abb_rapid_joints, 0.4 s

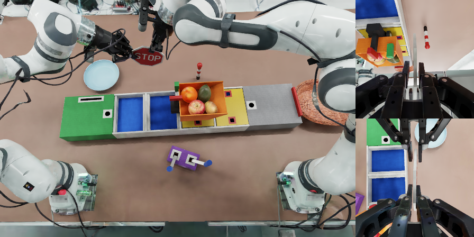R joints 21 32 39 -76 -5 123 -35, 457 118 360, -1 42 -91, 100 1 0, 6. L joints -36 -10 11 -134 -56 133 -75, 458 197 328, 3 -71 -70, 100 0 5, 14. Camera -80 9 1036, 34 2 -94, -1 -100 -2
T_ROB_R: MoveAbsJ [21.1,32.2,39.3,-75.7,-5.5,123.0,-35.1], vmax, fine, tool0;
T_ROB_R: g_MoveTo 5.5;
T_ROB_L: MoveAbsJ [-35.6,-10.4,11.0,-133.9,-56.0,133.4,-75.5], vmax, fine, tool0;
T_ROB_L: g_MoveTo 14.0;

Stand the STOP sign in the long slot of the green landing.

T_ROB_R: g_MoveTo 3.2;
T_ROB_L: MoveAbsJ [-35.6,-10.4,11.0,-133.9,-56.0,133.5,-75.4], vmax, fine, tool0;
T_ROB_L: g_MoveTo 0.0;
